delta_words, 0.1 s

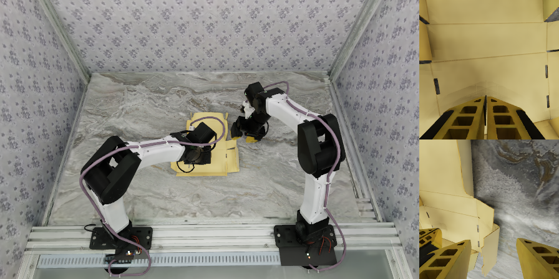R 121 874 533, -36 93 -4, 93 36 2, 49. L -28 913 471, 21 92 34, 98 -18 -10, 0. Camera 942, 0 86 52, 100 0 0

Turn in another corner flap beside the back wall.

R left 11 up 4 away 8 tipaway 2 tipleft 2 open 1 L left 2 down 2 away 7 tipaway 4 ccw 1
